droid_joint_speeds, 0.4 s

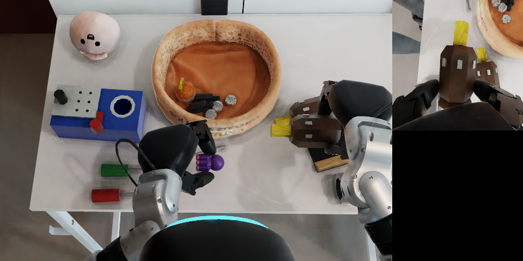R joints -24 -40 20 -12 -49 38 42, 333 -170 105, -4 25 -97, 99 13 -1, 47, tips -17 55 129, -18 112 126, -50 44 58. L joints -18 15 -46 -24 54 65 -21, 281 17 84, 5 -55 -83, 99 -10 12, 25, tips 9 67 123, 11 101 130, 46 41 54. Camera 1 3 849, 40 4 -92, 3 -100 -3

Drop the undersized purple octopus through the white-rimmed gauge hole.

[0.06, -0.04, -0.03, 0.07, 0.08, -0.20, -0.15, 1.00, 0.000, 0.000, 0.000, 0.000, 0.000, 0.000, 0.000, 0.000, 0.000, -0.09, 0.04, -0.05, 0.03, 0.06, 0.06, -0.10, 0.80, 0.000, 0.000, 0.000, 0.000, 0.000, 0.000, 0.000, 0.000, 0.000]
